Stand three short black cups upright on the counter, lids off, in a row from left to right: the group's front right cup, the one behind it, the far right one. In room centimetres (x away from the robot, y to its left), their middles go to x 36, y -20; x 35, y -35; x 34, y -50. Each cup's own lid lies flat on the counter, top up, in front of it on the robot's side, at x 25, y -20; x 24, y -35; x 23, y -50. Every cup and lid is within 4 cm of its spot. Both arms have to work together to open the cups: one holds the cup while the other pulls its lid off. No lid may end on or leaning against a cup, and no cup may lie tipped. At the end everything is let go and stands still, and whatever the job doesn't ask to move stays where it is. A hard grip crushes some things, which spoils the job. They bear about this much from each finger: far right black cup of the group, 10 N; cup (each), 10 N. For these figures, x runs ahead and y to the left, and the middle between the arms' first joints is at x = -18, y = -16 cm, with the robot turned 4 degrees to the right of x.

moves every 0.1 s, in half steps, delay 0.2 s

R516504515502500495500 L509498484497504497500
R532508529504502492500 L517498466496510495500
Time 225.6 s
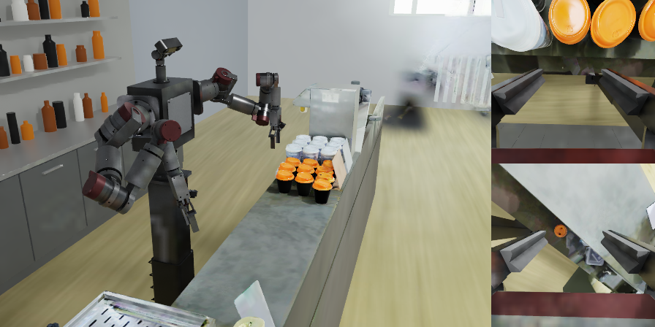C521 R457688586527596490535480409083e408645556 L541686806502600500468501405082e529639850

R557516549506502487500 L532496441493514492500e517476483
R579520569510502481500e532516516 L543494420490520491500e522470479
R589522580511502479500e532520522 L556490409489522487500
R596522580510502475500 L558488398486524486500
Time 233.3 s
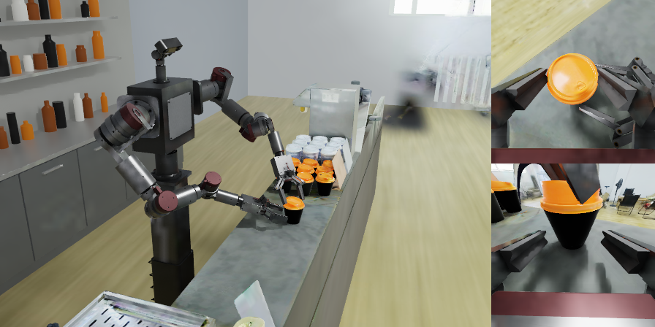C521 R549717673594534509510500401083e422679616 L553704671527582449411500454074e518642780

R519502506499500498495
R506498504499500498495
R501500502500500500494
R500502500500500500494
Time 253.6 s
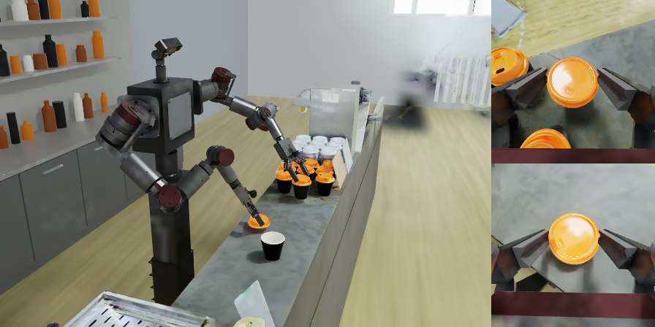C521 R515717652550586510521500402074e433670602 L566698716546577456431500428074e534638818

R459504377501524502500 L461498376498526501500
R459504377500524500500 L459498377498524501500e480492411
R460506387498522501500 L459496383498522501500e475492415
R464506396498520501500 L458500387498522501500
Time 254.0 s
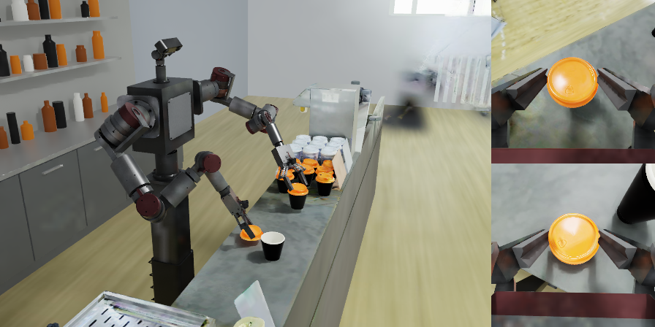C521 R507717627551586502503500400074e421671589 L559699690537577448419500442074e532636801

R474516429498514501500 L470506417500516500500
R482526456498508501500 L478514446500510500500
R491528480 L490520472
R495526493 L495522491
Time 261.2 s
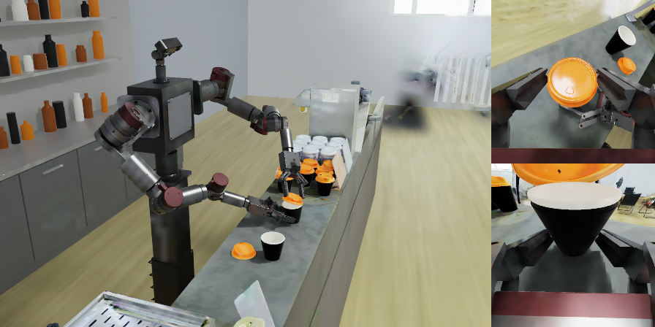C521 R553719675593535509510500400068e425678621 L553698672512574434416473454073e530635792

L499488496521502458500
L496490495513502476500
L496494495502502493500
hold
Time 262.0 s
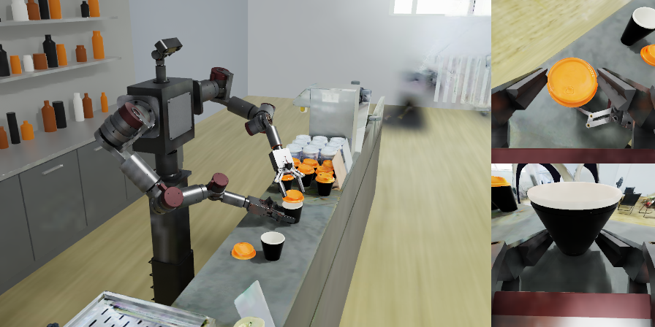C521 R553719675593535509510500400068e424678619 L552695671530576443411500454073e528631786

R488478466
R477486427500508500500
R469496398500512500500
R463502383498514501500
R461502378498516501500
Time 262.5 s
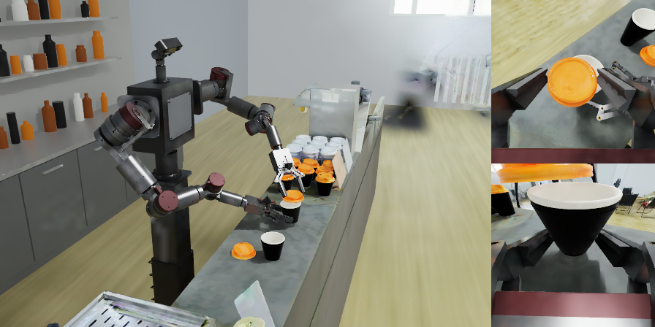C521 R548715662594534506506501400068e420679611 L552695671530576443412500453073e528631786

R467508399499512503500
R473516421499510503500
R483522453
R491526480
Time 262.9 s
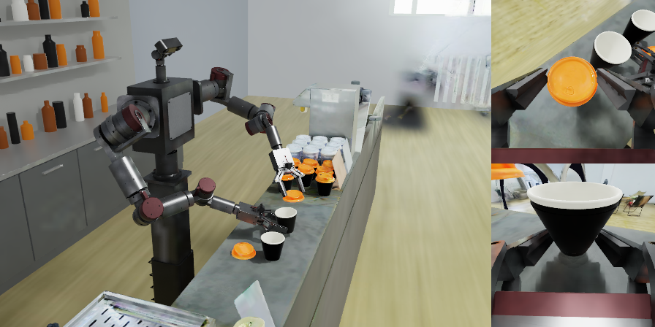C521 R542716642594534497497500400068e412680602 L552695671530576443412500453073e528631786

R497516492
R499504498
R500500500500500500514
R500500500500500500514
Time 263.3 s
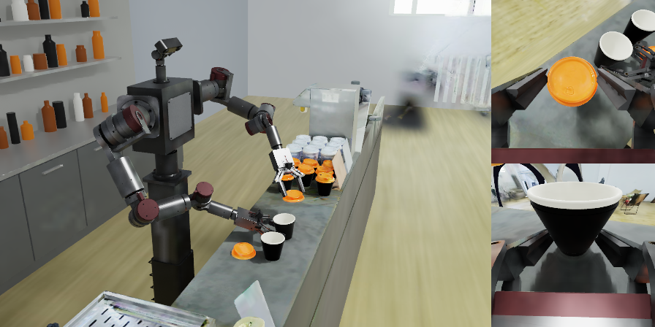C521 R541719639594535496496500400068e410680600 L552695671530576443412500453073e528631786

R500502500500500500510
hold
hold
hold
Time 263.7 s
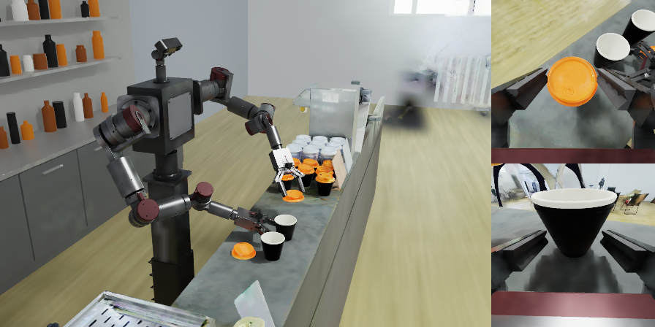C521 R541719639594534496496500400081e409680600 L552695671530576443412500453073e528631786

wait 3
R481492501
R464484501
R442478500 L478502498500502500500
R428472501 L456504495500506500500
R417474484 L422508490500510500500
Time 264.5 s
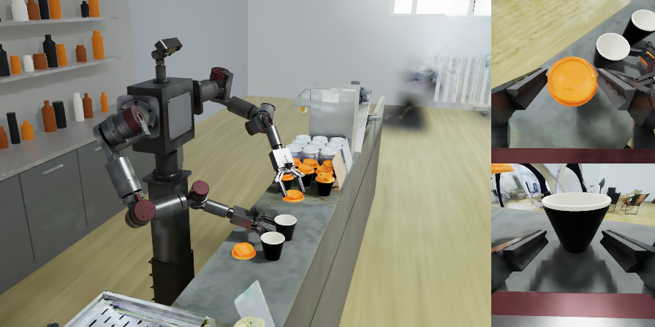C521 R534715640594534497496500400081e404680598 L551695671530576442411500454073e528632786

R410476469 L395512488500512500500
R407486445 L388526467500516500500
R405492426 L389538447500516500500
R412494424 L407552426501514502500
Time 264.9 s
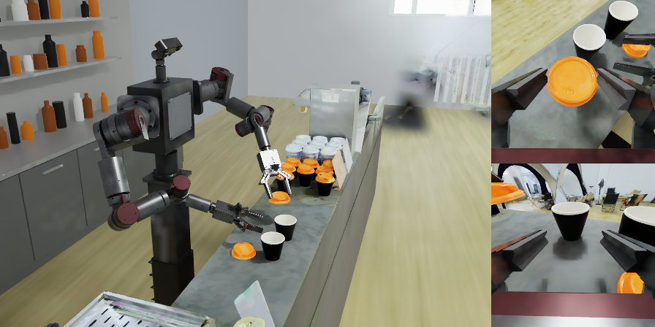C521 R516709635594534497496501400081e390677589 L532698667525576440408500461073e523635782

R419496430 L426562408500514500500
R441498449 L437560410500512500500
R460502466 L442558419501512502500
R480500482 L462548450499508503500
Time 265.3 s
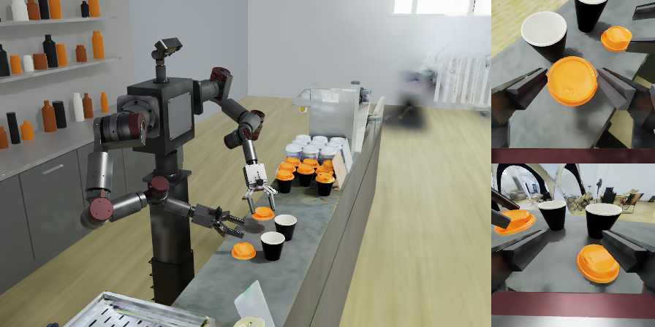C521 R500708621594535496496500400081e376669578 L517711650520576439405501470073e511638770

R493500494 L476538477
L489534493
L493528498e488498492
Re490502508 L496516500e498492494
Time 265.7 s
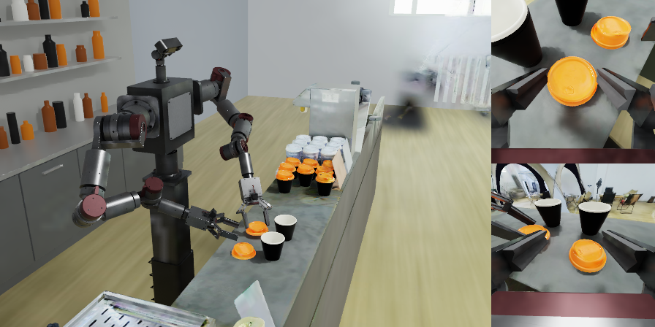C521 R498707619594535496496500400081e372666575 L513719644517576438404500473073e500639762

Re489502506
L502498499500500500514
L503500501500500500510
L501500502500500500508
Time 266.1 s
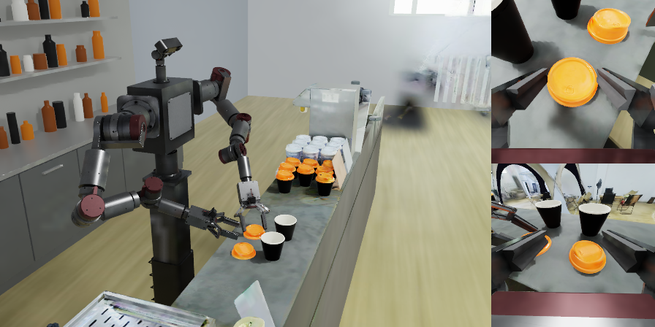C521 R498707619594534496496500400081e371666576 L511722643516576437403499474075e499639762

hold
hold
hold
hold
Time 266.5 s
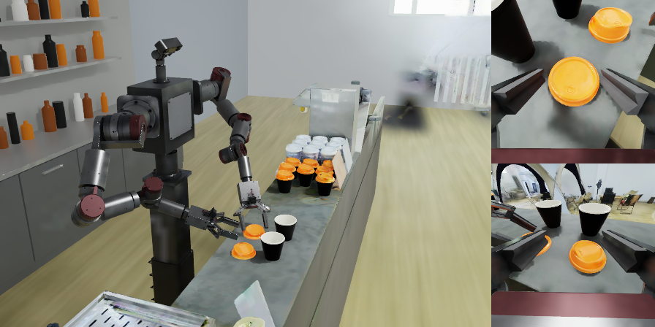C521 R498707619594535496496500400081e371666576 L511722644516576438403499474082e501638762

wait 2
L501478502
L500456504
L506434517502498499500
L510420528502496499500
L527432561502490499500
L538452592503486501500
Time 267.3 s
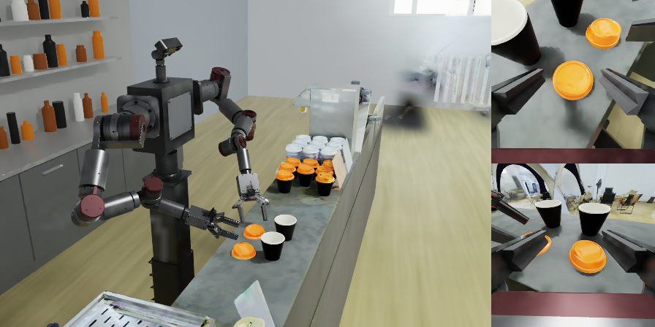C521 R498707619594535496496500400081e371666576 L511710648516578439404499473082e509634766

Re488502509 L550462612504484500500e578484572
Re486502509 L553466619507482502500e569484572
L553468621507482502500
L549470622506480504500
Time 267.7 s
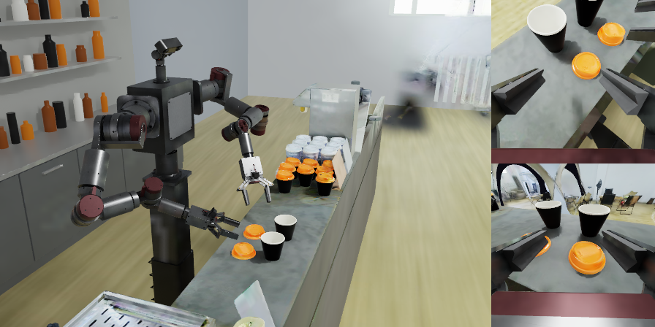C521 R498707619594534496496500400081e370667577 L518701670522580444408499462082e523631779

L548474623508478504500
L548476623508478504500
L546478624508480504500
L546480626508478504500
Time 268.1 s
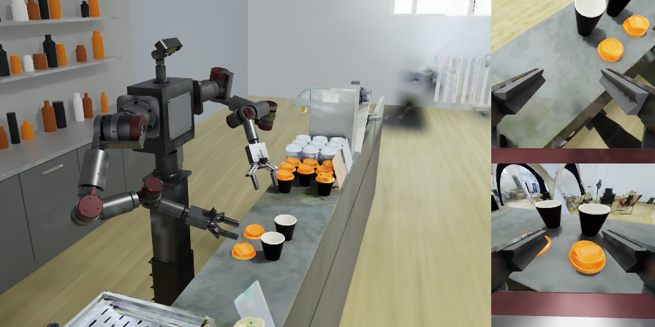C521 R498707619594534496496500400081e370667577 L527695695527583452415498448082e532629794

L546486626508478504500e518512583
Re488502509 L546490626505480502500e511516588
Re487502511 L543500627506480504500
L543504629508480504500
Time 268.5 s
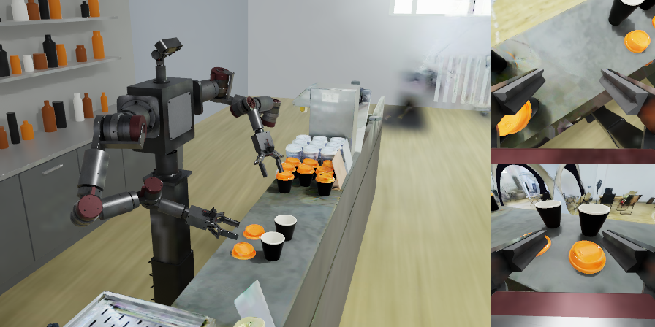C521 R498706619594534496496499400081e369667577 L536691722532586460424499435082e537629812

L542508621506482504500
L539512611506484504500e484518595
L529512585505488502500e483522568
L515512558503492503500
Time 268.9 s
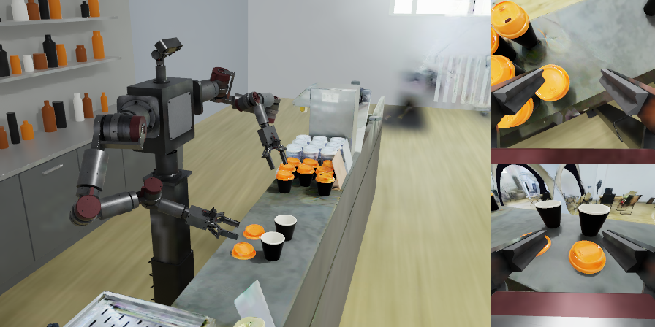C521 R498707619594534496496500400081e368667578 L545692747534588468433499426082e537630830

L507506530
L503502508
hold
hold
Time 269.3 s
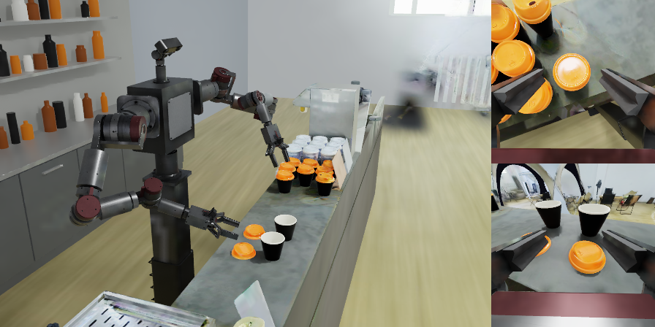C521 R498707619594534496496500400081e368667579 L547693754534589471435500424082e535632838

L506518498
L511538494
L512546493
L512546491
L510536492e486532497
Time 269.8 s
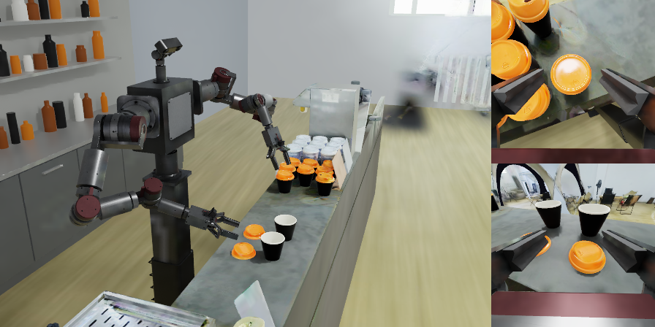C521 R498707619594534496496500400081e368667579 L549698752534589470435499424082e533635839

L508526493e488530496
L499516496
L497504499
L500500500500500500495
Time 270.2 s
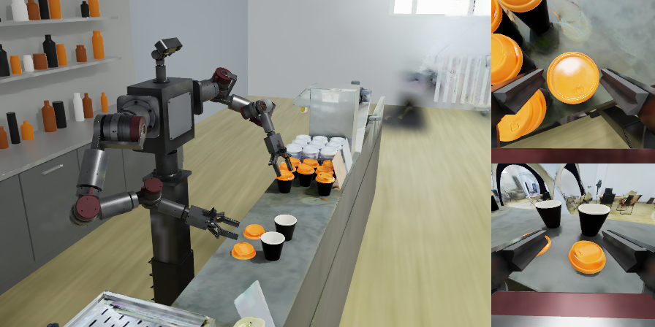C521 R498707619594534496496500400081e368667579 L551705752534589471435500424082e532638839

L500500500499500498495
L500502500500500500489
L500502500500500500489
L500500500500500500489
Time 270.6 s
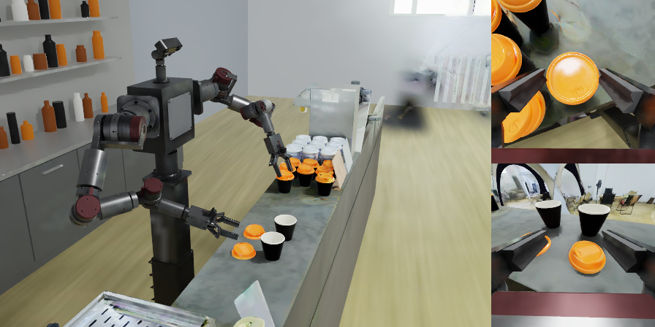C521 R498707619594534496496500400081e368667579 L551704751534589471435500424076e531639839

L500500500500500500489
L500500500500498500495
L500500500500500500495
L499500498500500500495
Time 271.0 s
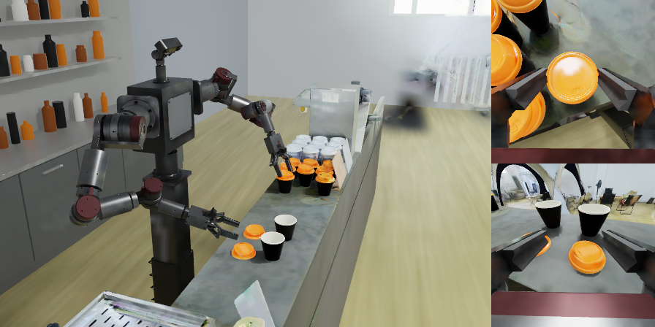C521 R498707619594534496496500400081e368667579 L551704751535589471436500423074e532639839

L500500500500500500505
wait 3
R506502517500498500500 L500482496
R513502536 L500464489
R525500563502494499500 L501468461
R534500587502492499500 L502478437
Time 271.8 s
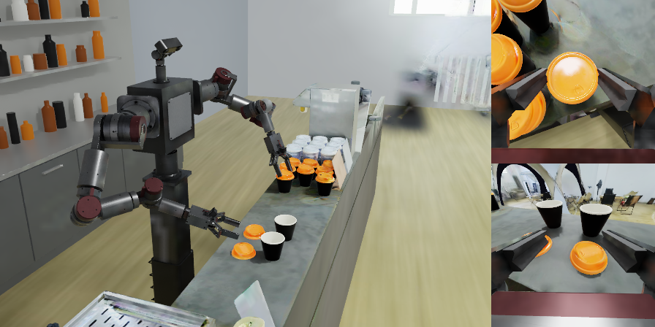C521 R499707622594534497497499400081e370670581 L551702751534590472435500424074e532638835

R542500602502490499500 L501486410499504498500
R546498613504490499500 L501492393500508500500e502504401
R550498614503490497500e558540577 L499494377498516501500e497498401
R553498615501490497500 L496498367498520501500
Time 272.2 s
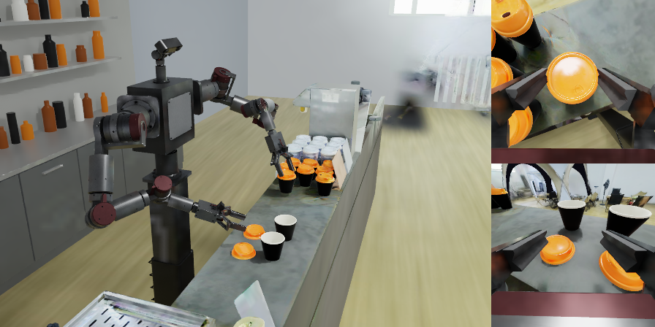C521 R507708642594535503504500400081e380677592 L552699734534590471434501425074e534636820

R565500606502492499500 L497496365497522499500
R577502598502494499500 L497496365497522499500
R583502576 L498496367498522501500
R585500558 L497496365498522501500
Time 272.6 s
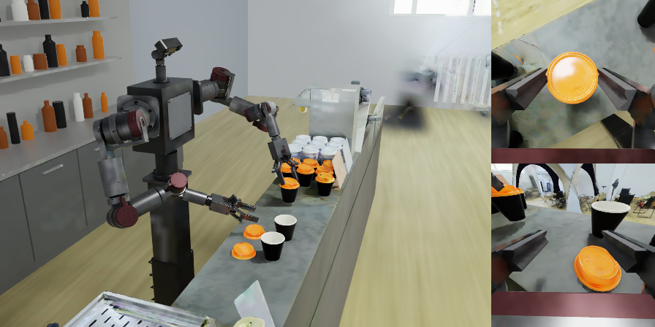C521 R520711663593535508509500400081e393683606 L553699707529589465423500436074e532633800

R566498540 L496496369498520501500
R545496528 L492496375498520501500
R522498513 L491504405500514500500
R507496506 L492512433498508501500
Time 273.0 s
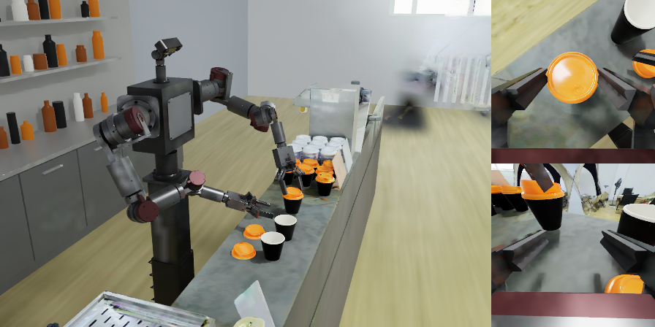C521 R533712671593535509510500400081e405683616 L554700680523589461414500450074e525628780

L493518464
L494522489
L497514499
L498506501
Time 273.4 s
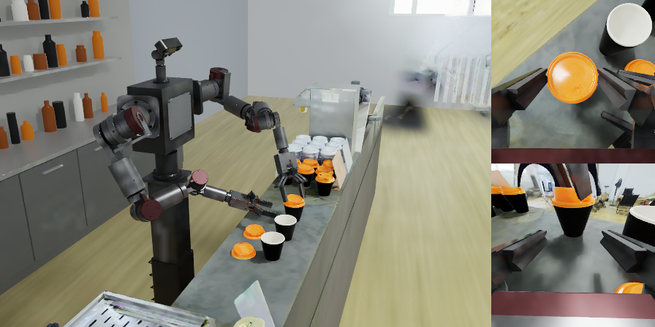C521 R534712672593534509510500400081e407683617 L553703672521589459412499453074e518625770

hold
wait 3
R516506503
R534514505
R548514508
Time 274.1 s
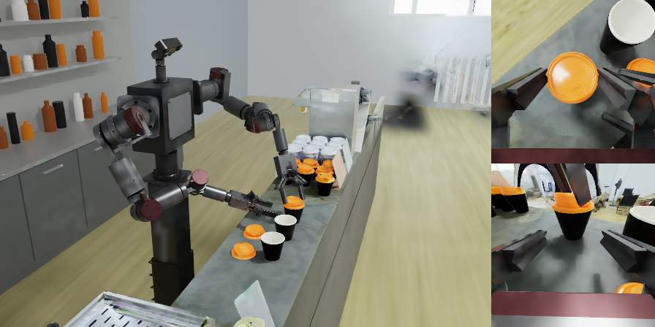C521 R535712672593535509510500400081e409683618 L553704672521589459412499453074e518626770

R554516508
R554514508
R552512508
R543510507
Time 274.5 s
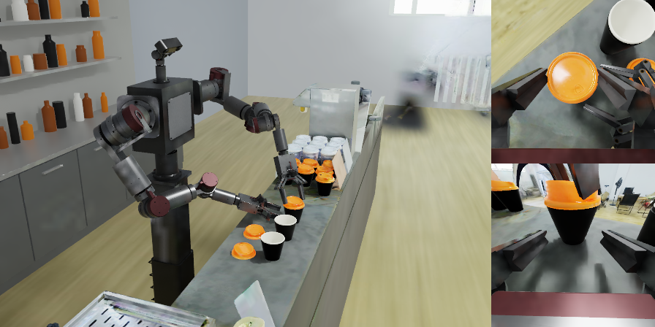C521 R546717673593535509510500400081e416681621 L553704672521589459412499453074e518626770

R539506507
R521502505500500500495
R506498504502500499495
R500500500502500499494
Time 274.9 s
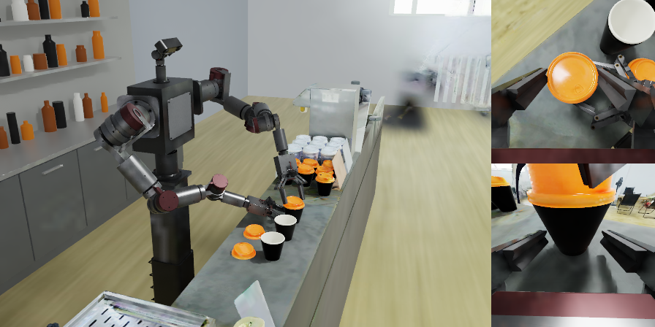C521 R553719674593535509510500400080e422679624 L553704672521589459412499453074e518626770

R500500500500500500494
R500500500500500500494
R500500500500500500494
R500500500500500500494
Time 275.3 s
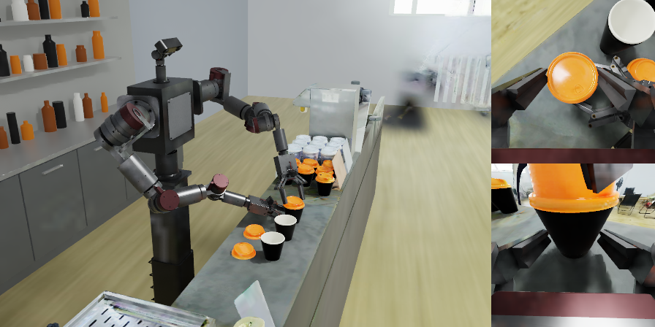C521 R553718675594534509510500400072e422679624 L553704672521589459412499453074e518626770

R500500500500500500495
hold
hold
R500500500500500500507
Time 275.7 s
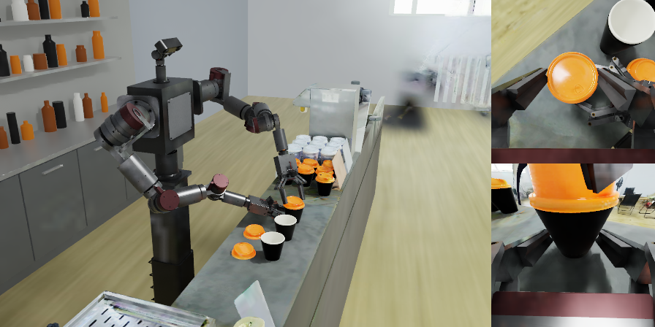C521 R553718675594534509510501400069e422679624 L553704672521589459412500453073e518626770

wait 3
L499498498496500508500
L497496497492500518500
L497494499489498521500
L498494501489498521500
L500494500489498521500
L500492500489498523500
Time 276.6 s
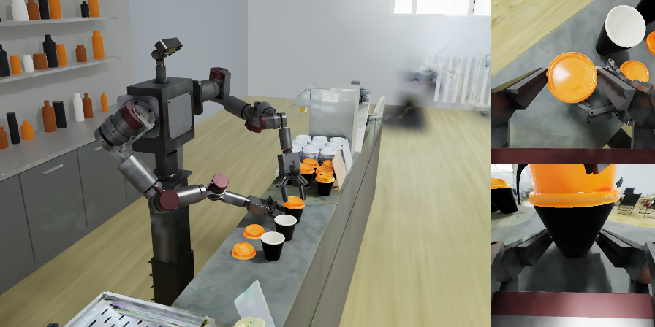C521 R553719675593534509510501400069e422679624 L553703672510588453412486455073e520626772

L501490502491498521500
L499488498492498518500
L502486499496498508500
L499480498
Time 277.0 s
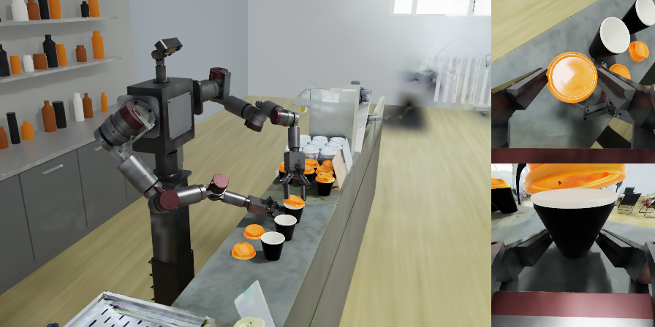C521 R553719675593534509510501400069e422679624 L553701672497585447415470456073e521625773

L501482502509502484500
L503482501515500471500
L502486499518502461500e499476492
L503490501521504458500e485472476
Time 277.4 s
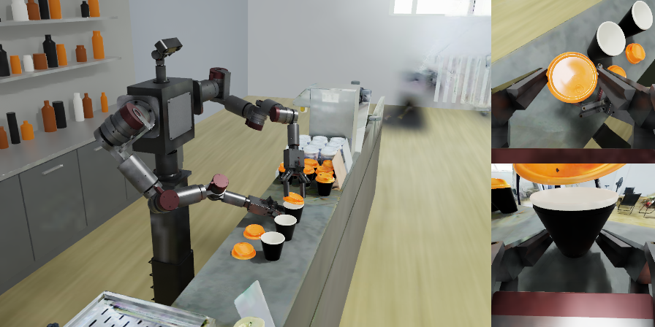C521 R553719675594534509510501400070e422679624 L552698671505587452414479453073e521623772

L504492500512504474500
L501496497504502492500
hold
hold
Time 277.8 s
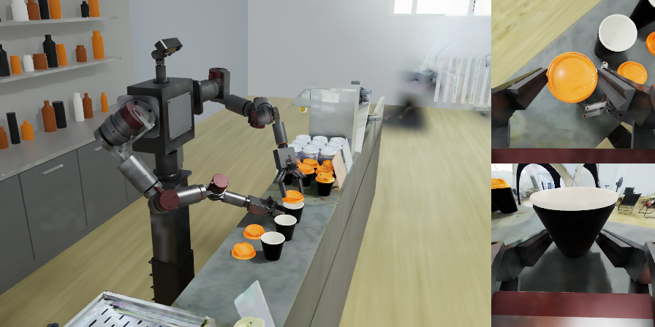C521 R553719675594534509510501400069e422679624 L553697672521589460412500453073e520620770

hold
hold
R500500500500500500514
R500500500500500500513
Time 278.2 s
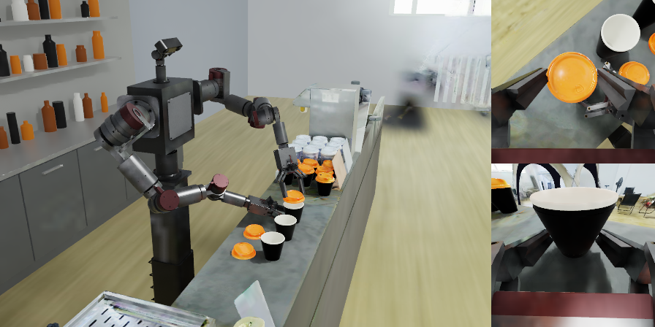C521 R553719675594534509510501400069e422679624 L552697672521589460412500453073e519620770

R500500500500500500509
hold
hold
hold
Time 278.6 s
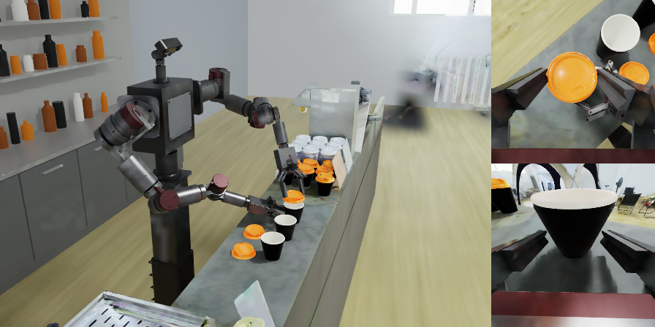C521 R553719675594534509510501400081e421679624 L552696672521589460412500453073e519620770

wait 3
R482492498
R465484498
R442480492 L481500507
R426472489 L464500511500504500500
R410478482 L435500520500508500500
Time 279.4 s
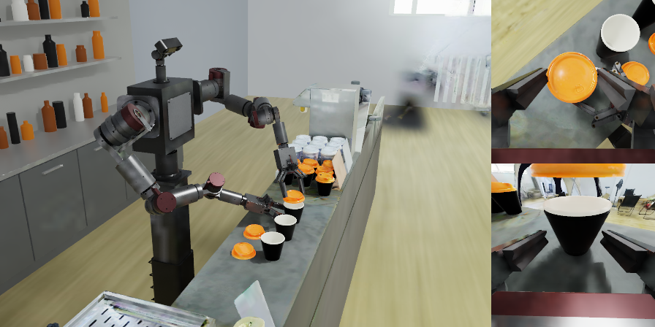C521 R547714675594533510510500401081e416681621 L550696671521589459412499453073e520620771

R402484477 L415502529500506500500
R392494467 L417508530499508498500
R384500462 L425514528500508500500
R380504459 L451544518502506499500
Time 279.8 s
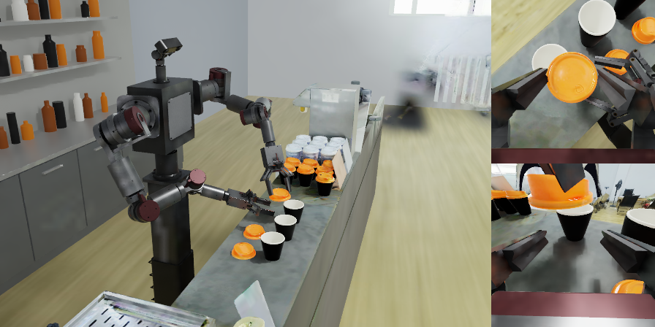C521 R527709671594533510510502401081e400683614 L534696676519589458409499458073e524624776

R380504457 L474568510
R390504462 L481586507
R400504465 L487596505
R426504474 L492578507
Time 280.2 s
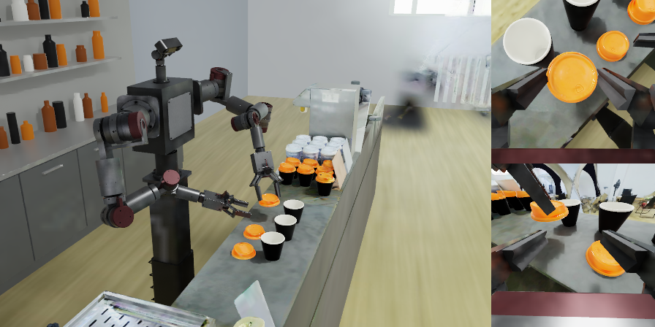C521 R503708663594533510510501400081e380682605 L527708679519589458408500460073e523630779

R449506483 L493554505
R476502492 L496536501
R492502496 L498528501
L498516501
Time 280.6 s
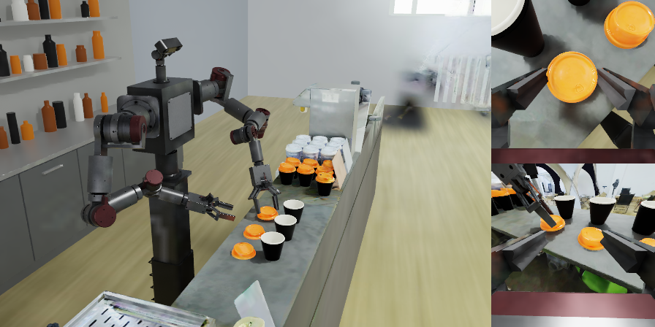C521 R492708659593534509509501400081e369678600 L526721679519589458408500460073e521637779

L498504501
L501502502500500500514
L501502502500500500510
L498502501501500502508
